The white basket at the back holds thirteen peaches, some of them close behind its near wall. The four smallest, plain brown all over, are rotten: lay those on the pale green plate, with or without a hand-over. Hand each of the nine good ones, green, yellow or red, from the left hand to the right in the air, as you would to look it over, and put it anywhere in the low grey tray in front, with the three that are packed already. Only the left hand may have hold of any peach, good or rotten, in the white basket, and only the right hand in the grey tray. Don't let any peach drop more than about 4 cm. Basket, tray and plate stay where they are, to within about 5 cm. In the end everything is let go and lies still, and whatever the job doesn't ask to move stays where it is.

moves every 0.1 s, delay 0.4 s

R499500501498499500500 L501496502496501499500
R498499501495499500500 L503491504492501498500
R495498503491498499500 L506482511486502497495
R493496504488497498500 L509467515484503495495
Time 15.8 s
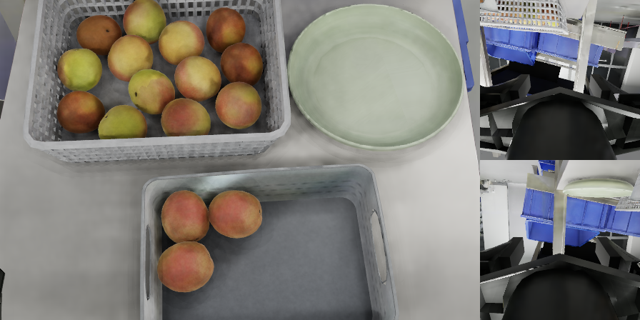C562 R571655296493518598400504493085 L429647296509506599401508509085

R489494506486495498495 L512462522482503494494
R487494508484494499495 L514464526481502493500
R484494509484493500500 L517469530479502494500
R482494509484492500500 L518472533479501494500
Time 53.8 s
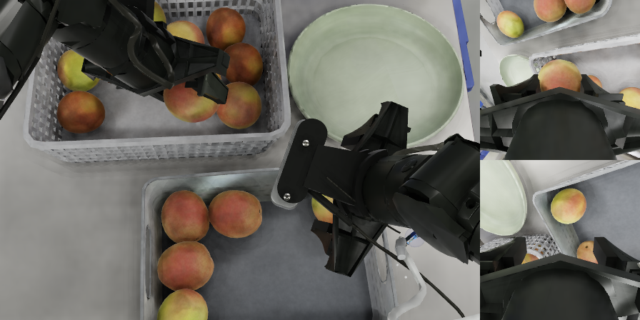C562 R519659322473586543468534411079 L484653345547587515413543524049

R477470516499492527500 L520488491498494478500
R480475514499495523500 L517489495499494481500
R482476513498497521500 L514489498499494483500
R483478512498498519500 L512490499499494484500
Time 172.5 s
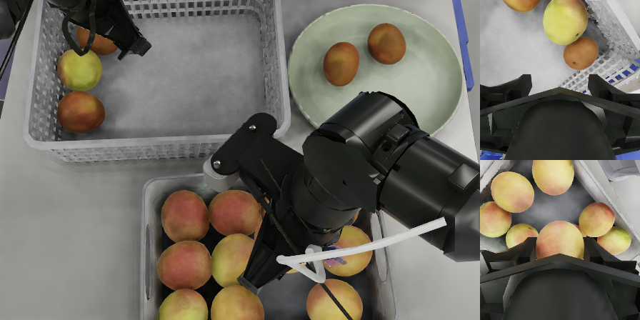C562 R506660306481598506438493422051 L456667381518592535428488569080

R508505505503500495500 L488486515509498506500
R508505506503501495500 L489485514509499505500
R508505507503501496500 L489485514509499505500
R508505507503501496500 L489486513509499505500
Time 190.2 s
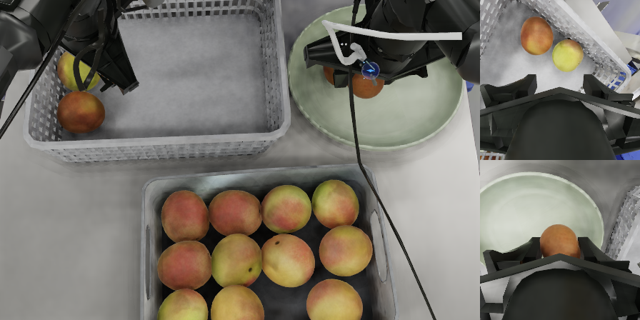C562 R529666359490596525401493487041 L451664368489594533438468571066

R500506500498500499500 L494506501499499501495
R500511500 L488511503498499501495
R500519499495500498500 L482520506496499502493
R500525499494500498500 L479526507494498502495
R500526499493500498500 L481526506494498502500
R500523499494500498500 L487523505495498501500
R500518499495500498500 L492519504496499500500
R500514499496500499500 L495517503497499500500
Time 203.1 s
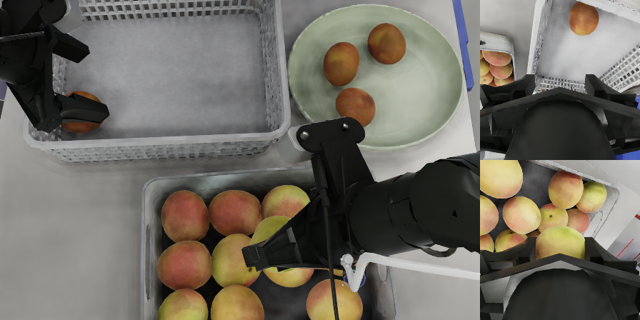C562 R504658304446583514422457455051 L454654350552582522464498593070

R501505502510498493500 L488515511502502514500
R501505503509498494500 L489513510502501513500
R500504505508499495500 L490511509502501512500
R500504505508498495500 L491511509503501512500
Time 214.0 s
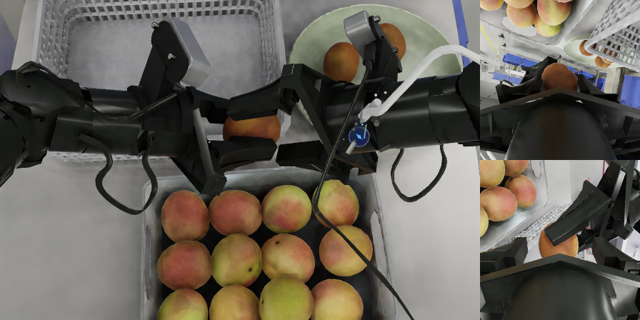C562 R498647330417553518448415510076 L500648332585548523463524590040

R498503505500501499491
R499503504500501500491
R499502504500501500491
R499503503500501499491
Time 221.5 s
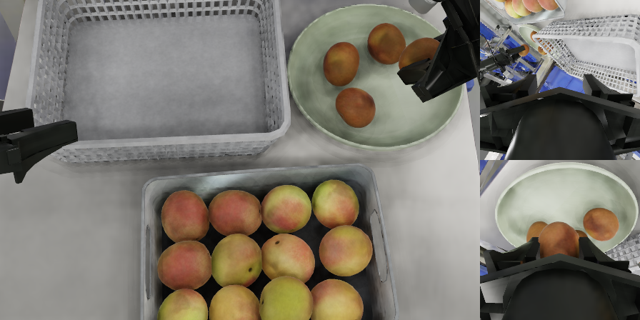C562 R546666365460584538433501426041 L450640329568549554427549548065

R498517498
R498516498
R498515498
R498516497
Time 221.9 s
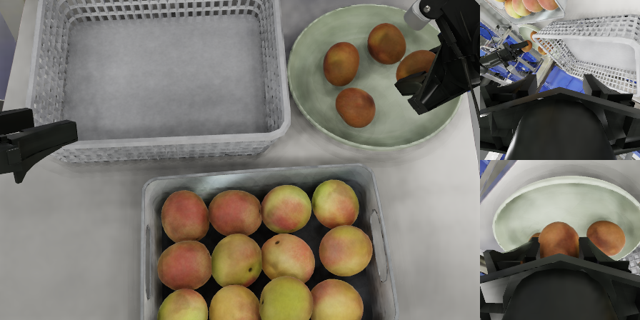C562 R546672366460584538433502426041 L450640329568549554427549548065

R498516497
R498514497498501502520
R498512497498501502520
R498510496498501501511
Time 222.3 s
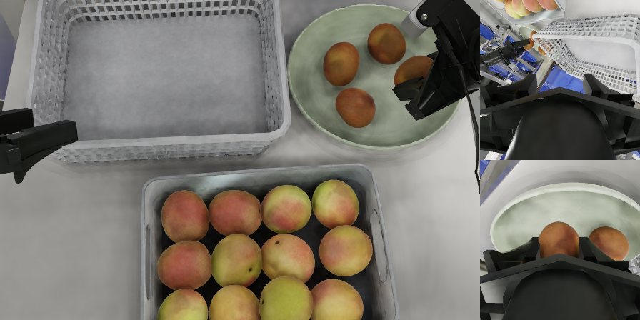C562 R546675366460583538433502426041 L450640329568549554427549548065

R498510495497500501500
R498510495497500501500
R498509495497500501500
R498509495497500501500
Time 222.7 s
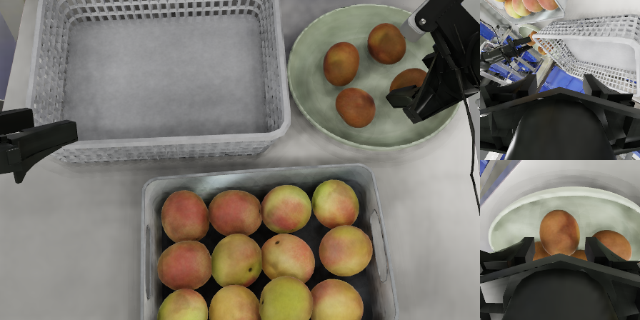C562 R546677366460583539433503426059 L450640329568549554427549548065

R498508495497500501500
R499506497
R499503498
hold
hold
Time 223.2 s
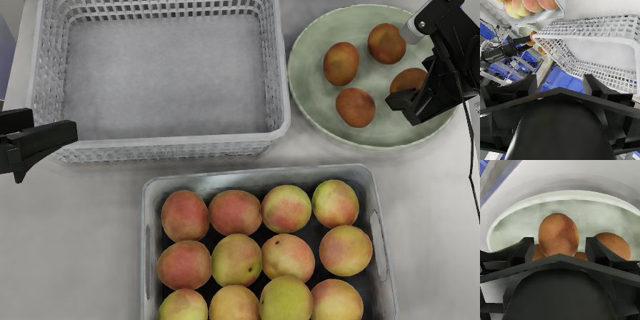C562 R546678366460583539432502426060 L450640329568549554427549548065

hold
R501493497
R502486496
R504472490
R507459487
R502458478501501502500
R496465471501502504500
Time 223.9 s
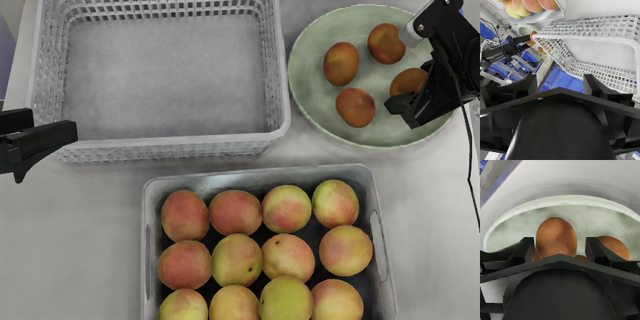C562 R546679365459583537432500426060 L450640329568549554427549548065

R493475470501502504500
R490480467500502505500
R486481465499502506500
R486482468499502506500
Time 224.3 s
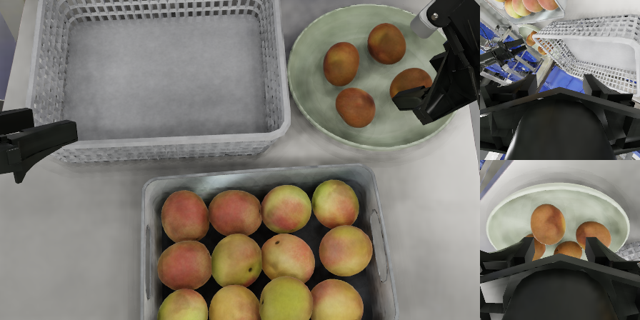C562 R546670361458583537433499426060 L450640329568549554427549548065

R485483468499503506519
R485483466499503507519
R484483463499503508509
R487488473499503506500
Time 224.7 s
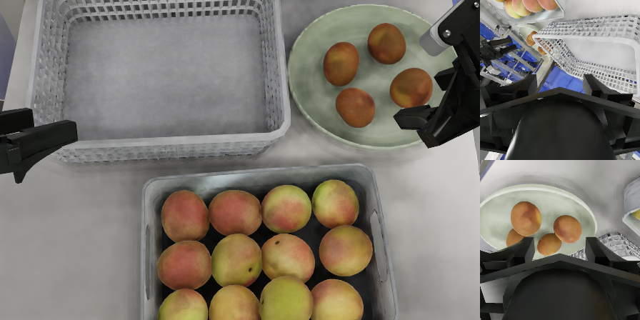C562 R544661349455581538432497427060 L450640329568549554427549548065

R487489474498503507500
R488490474498503507500
R488491474498503507500
R488492478498502507500
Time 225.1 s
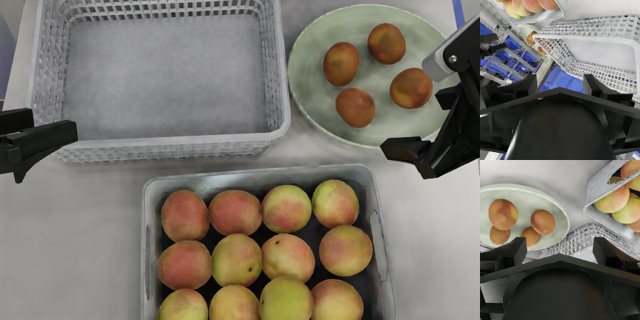C562 R539655337451577540430493429078 L450640329568549554427549548065

R490495483497502506500
R492498487497502505500
R493499489497502504500
R494500491497502504500
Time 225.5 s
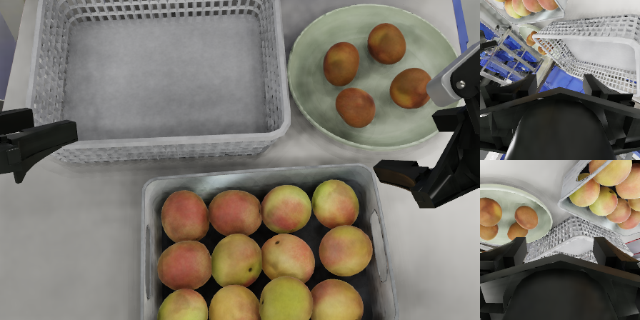C562 R536650328447574542429489430078 L450640329568549554427549548065

R494501494497502504500
R495502495496501504500
R495502495496501503500
R495502495497501503500
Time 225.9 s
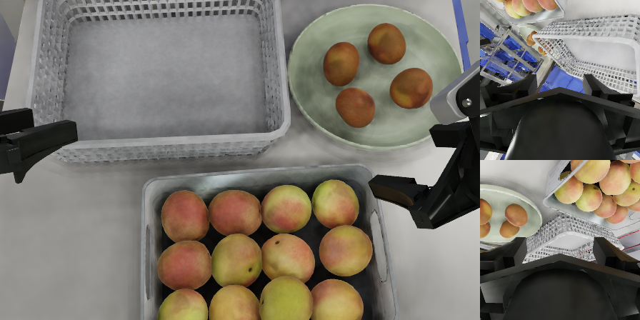C562 R534647323445571543429487431078 L450640329568549554427549548065

R495503497497502503500
R496505499497501502500
R497505502497501502500
R498505504497501501500
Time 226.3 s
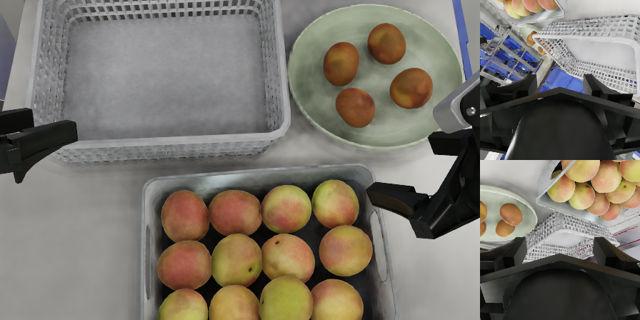C562 R534646320443570543429485431078 L450640329568549554427549548065

R498505504497501501500
R498505504497501501500
R499505504497501501500
R499504504
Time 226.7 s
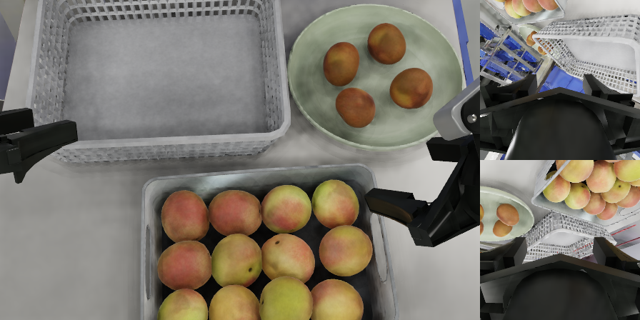C562 R533645318442569543429484431078 L450640329568549554427549548065

R499502503
R500500502
hold
hold
hold
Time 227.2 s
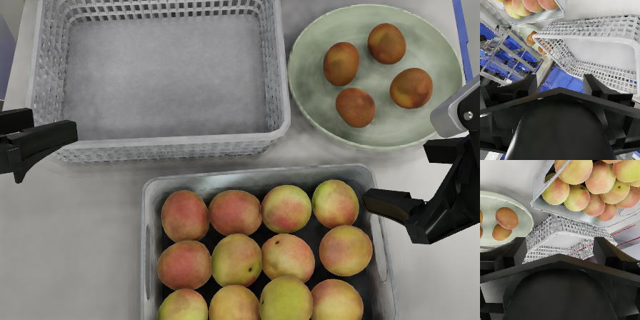C562 R533647319442570542429481432078 L450640329568549554427549548065

hold
hold
hold
hold
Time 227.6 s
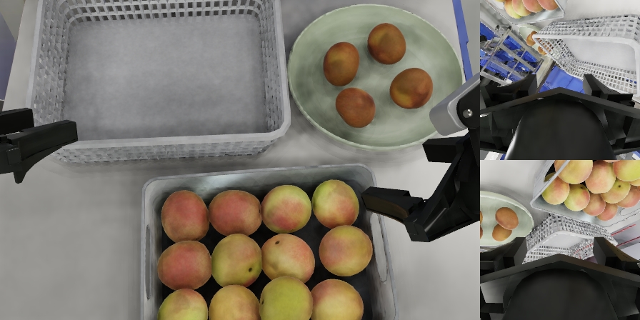C562 R532647319442570542429481433078 L450640329568549554427549548065

hold
hold
hold
hold
